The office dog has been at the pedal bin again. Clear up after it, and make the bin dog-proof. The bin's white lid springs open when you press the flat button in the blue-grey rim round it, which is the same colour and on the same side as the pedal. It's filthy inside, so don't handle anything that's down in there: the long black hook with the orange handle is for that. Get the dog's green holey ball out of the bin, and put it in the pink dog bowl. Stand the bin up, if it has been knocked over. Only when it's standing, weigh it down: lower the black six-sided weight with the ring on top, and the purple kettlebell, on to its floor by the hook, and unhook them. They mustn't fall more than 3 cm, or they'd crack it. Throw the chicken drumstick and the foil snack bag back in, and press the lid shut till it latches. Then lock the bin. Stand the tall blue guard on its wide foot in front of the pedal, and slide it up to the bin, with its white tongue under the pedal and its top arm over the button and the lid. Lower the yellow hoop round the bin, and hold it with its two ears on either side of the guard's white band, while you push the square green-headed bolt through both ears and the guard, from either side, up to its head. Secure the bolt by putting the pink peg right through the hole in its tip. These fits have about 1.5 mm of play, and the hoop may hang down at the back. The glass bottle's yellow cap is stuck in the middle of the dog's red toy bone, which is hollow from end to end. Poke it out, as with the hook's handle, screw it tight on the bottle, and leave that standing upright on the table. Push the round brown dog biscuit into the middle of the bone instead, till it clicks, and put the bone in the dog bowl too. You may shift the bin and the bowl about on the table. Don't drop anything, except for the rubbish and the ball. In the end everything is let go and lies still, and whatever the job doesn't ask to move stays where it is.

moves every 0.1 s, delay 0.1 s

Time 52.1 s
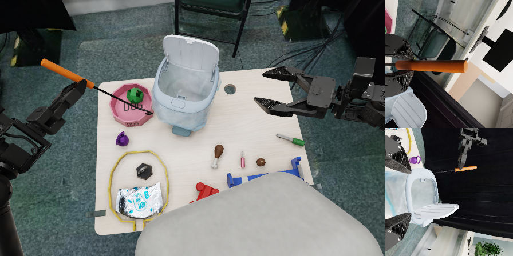C572 R539639324412531536538500592069e642588234 L423652334544520588577441475018e410646198

L519492468504508508490e500495475
L511496480502505505490
L511496480502505505490
L514494474503506507490
L518493468503507509490
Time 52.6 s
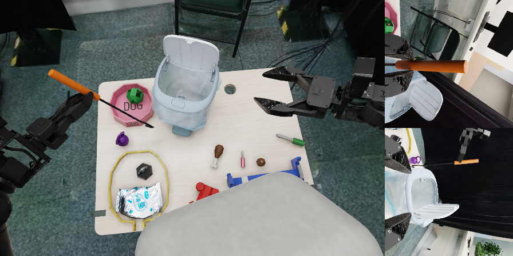C572 R539639324412531536538500592069e642588234 L429648324550520584579450464018e410644190

L511496480502505506490
L512495480502505505490
L515494474503506507490
L519492468504508508490
L512496480502505505490
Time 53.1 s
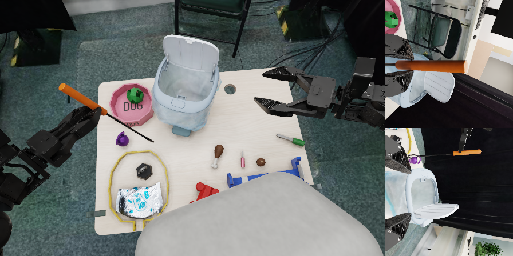C572 R539639324412531536538500592069e642588234 L439644310558523578580464452018e410639178

L511496480502505505490
L515494474503506507490
L519492468503507508490
L512496480502505505490
L511495480502505505490
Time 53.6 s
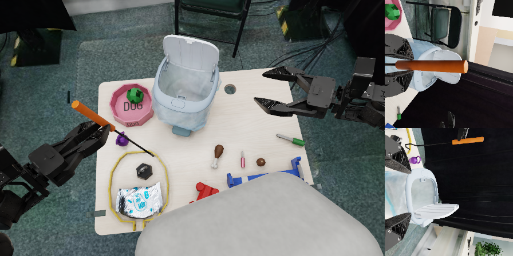C572 R539639324412531536538500592069e642588234 L447641299563526573577475442018e411634169

L515494474503506507490
L519492469504508508490
L512496480502505505490
L511496480502504505490
L515494474503506507490
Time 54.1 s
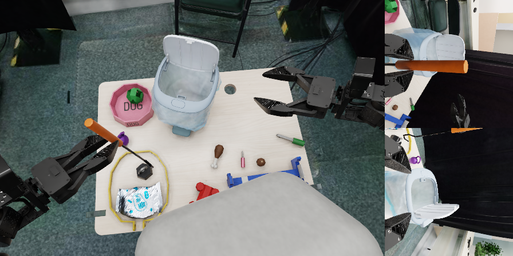C572 R539639324412531536538500592069e642588234 L453638289568529568573485433018e413629162

L520493468503508508490
L511496481502504505490
L510506483501504504490
L511513481502505505490
L514514478501505504490
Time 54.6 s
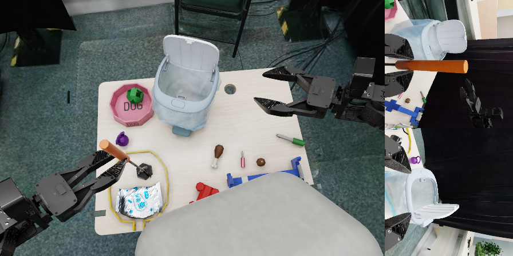C572 R539639324412531536538500592069e642588234 L461636277570534562567498426018e418623153

L509509487e503483487
L504511495e497487494
L501515498
L501515498
L501512499
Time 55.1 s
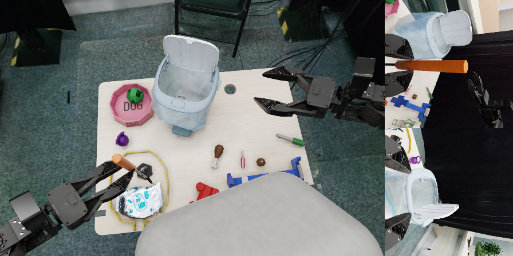C572 R539639324412531536538500592069e642588234 L464642273571536560564500424018e420618148

L501510499
L500509499
L501508499e494493500
L501508500e493492500
L501508498
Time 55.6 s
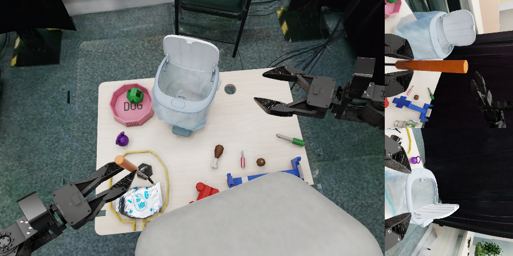C572 R539639324412531536538500592069e642588234 L464646273571535561565500424018e420617147

L500506499
L500504499
L501502499
hold
hold
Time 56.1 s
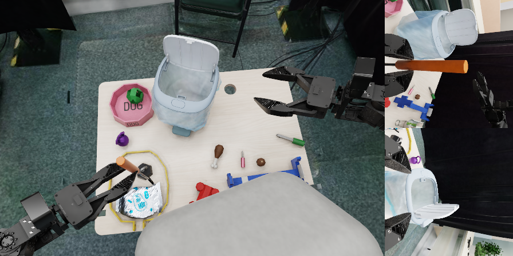C572 R539639324412531536538500592069e642588234 L464648273571536560565500424018e419616148

L497508504
L494516507500499500490
L492519510
L494518510
L492511512
L491505512
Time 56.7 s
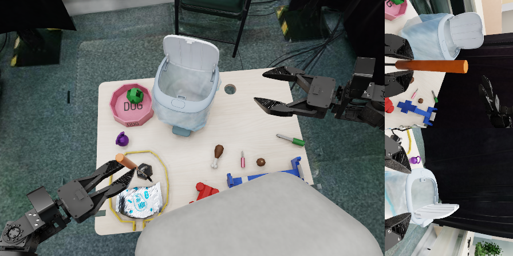C572 R539639324412531536538500592069e642588234 L461655276571536561565500424018e416619151

L491501512
L490501512
L490499512
L490498512
L494492507
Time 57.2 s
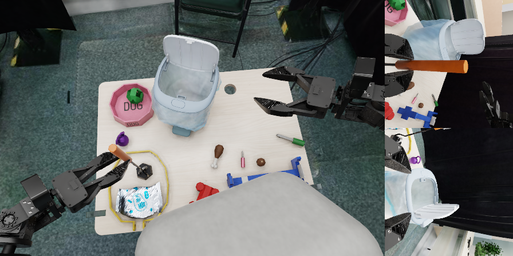C572 R539639324412531536538500592069e642588234 L456655282571536561565499424018e412622156

L497488503
L500483501
L500481501
L501471501
L501465501
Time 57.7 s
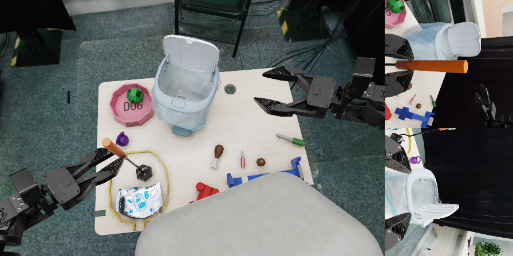C572 R539639324412531536538500592069e642588234 L455649283571536561566498425018e411622157

L502460501
L501459501
L500473502503500502490
L499489502503499502490
L500498501
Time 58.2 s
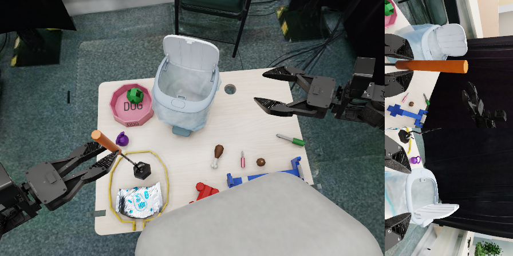C572 R539639324412531536538500592069e642588234 L455635283571536561565499424018e408622159

L500498500
L501498500
L501498500
L501497500
L501497500
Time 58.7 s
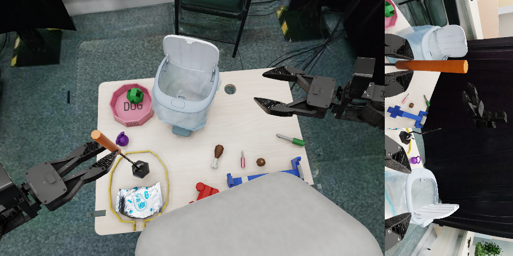C572 R539639324412531536538500592070e642588234 L455635283570536562566500425018e408622160

L498496515
L495495530
L494493538
L496494526
L496494525
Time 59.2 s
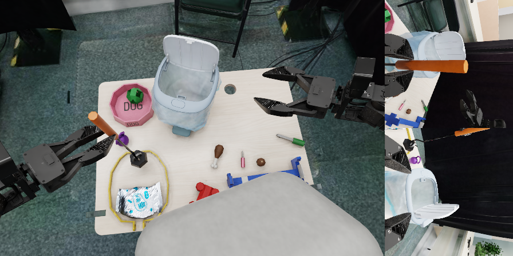C572 R539639324412531536538500592070e642588234 L452634293570536562566500425018e400622170

L496494531
L494493537
L496493526
L495493527
L495493532
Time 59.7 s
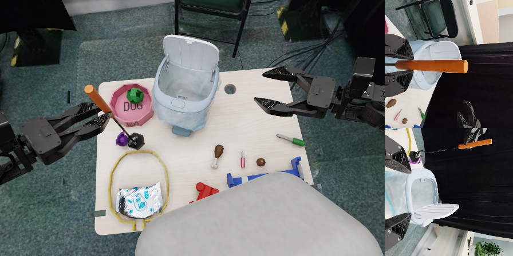C572 R539639324412531536538500592070e642588234 L449633306570536562566500425018e391620184

L494493537
L496493526
L495492527
L494492532
L493492537
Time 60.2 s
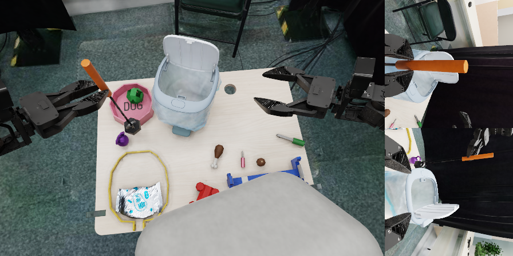C572 R539639324412531536538500592070e642588234 L446631321570536561566499425018e384613197

L495494526
L496488526e496486525
L498483530e499489531
L497477536501501500490
L498482524
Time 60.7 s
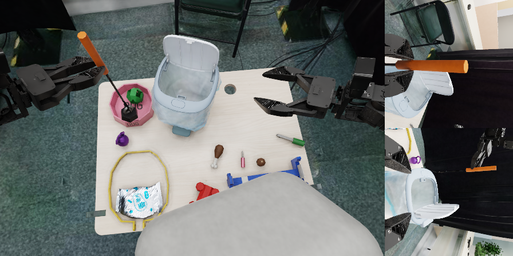C572 R539639324412531536538500592070e642588234 L443628335570537561566499425018e381605211

L506465519
L513451517
L519434511503501499490
L522431503504501499490
L522432499504501499490e509494531
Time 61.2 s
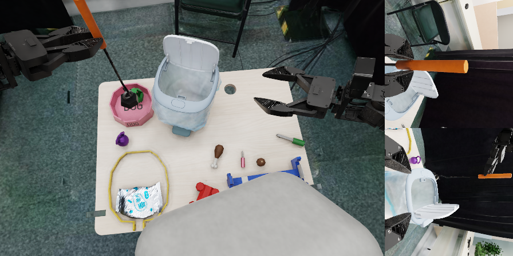C572 R539639324412531536538500592070e642588234 L447611342570538560565498424018e384605226

L523434497503501499490e512493535
L529439497503501499490
L535443498504501499490
L539463500503502499490
L539478501503501499490
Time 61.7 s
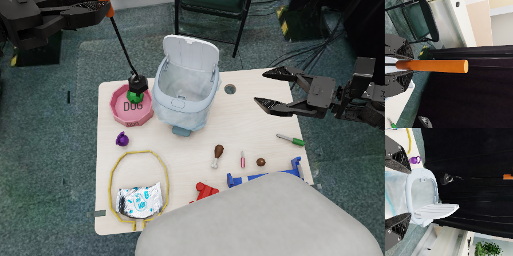C572 R539639324412531536538500592070e642588234 L459588341571538560565499424018e389602241

L533490501
L534492500
L536492501e512494517
L535493500e509492513
L533495502
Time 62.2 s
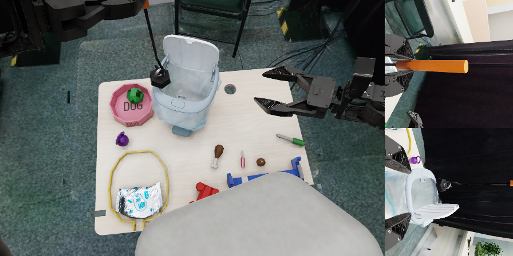C572 R539639324412531536538500592070e642588234 L478584342571537560565500424018e397602254

L535497502
L533497501
L525509500e505503504
L518521501e499510496
L510523500
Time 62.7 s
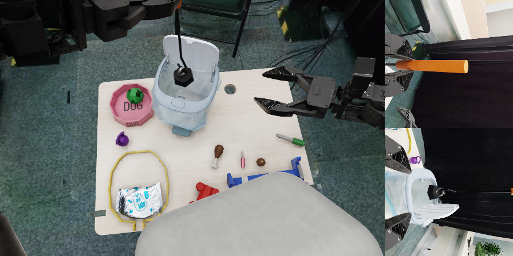C572 R539639324412531536538500592070e642588234 L493586343571536560564500423018e402603259

L504526500
L500527502
L500526501
L500527500
L501527501
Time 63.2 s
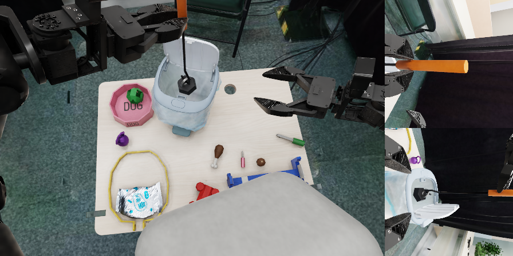C572 R539639324412531536538500592070e642588234 L495601344571536560564500424018e400611254

L500527500
L502526502
L503527505
L503525504
L504526505501501499490e505517492
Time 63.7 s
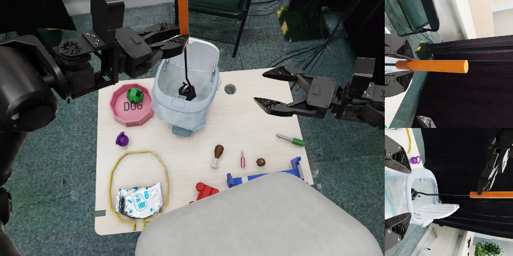C572 R539639324412531536538500592070e642588234 L495616345571536560564500424018e400618248

L505526510502500498490e507520492
L506524507
L507523507501500498490
L508525510502501498490
L506523507
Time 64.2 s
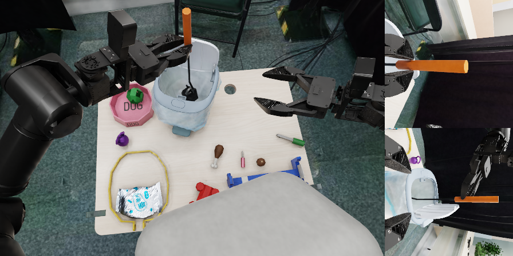C572 R539639324412531536538500592070e642588234 L497630349572534561564501423018e402625245

L504523504
L503522504
L502530501
L502530500e506516488
L502523500e507515490
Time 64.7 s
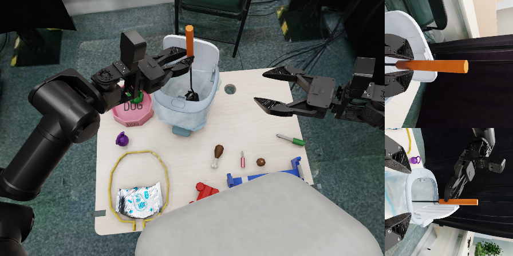C572 R539639324412531536538500592070e642588234 L498645351572534560564501423018e404629242

L502516501
L501508502
L501507502
L502507499
L503509497
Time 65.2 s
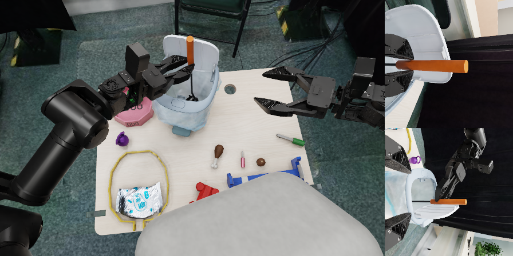C572 R539639324412531536538500592070e642588234 L499653351572533560564501423018e406634240

L506509492
L509506489
L511503487
L510503487
L509498489
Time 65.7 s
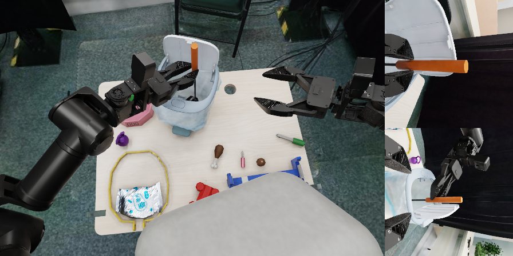C572 R539639324412531536538500592070e642588234 L502655347572533561564501423018e407635238

L508493490
L505481494
L502473498
L499467502
L499467502e502497507
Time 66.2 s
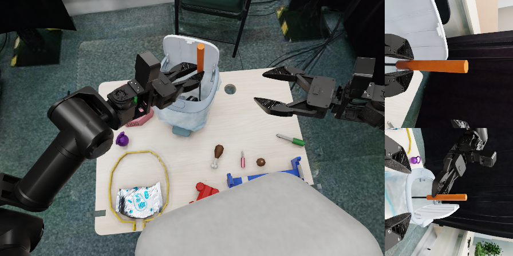C572 R539639324412531536538500592070e642588234 L505648343573534560564500423018e407635238

L499479501e502500503
L500489501
hold
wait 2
L492479501
L484458501
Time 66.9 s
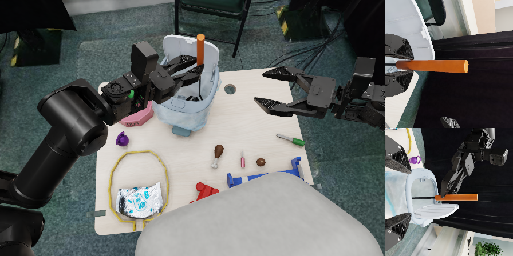C572 R539639324412531536538500592070e642588234 L505642343572533560564501423018e407634240

L478441505501499501490
L478441505
L482440505e503481522
L485441505501499501490e507481525
L492439503
